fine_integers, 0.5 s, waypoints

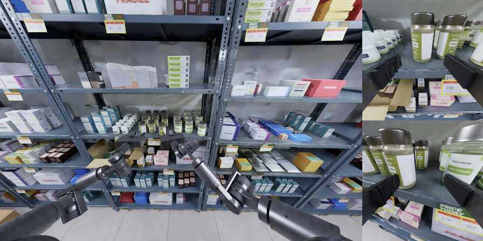R 737 98 44, 94 29 -17, 29 -96 1, 75. L 719 333 45, 98 -1 -17, -1 -100 0, 71. Base. Camera 52 0 496, 89 0 -45, 0 -100 0
73703,9769,4391,-22464,-3431,-18917,7524,71917,33322,4485,24012,-107,20148,7107,0,0,0

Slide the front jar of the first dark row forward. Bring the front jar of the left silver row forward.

73635,3317,4749,-23958,-186,-20155,8380,71935,33301,4498,24001,-104,20145,7058,-4,7,-2
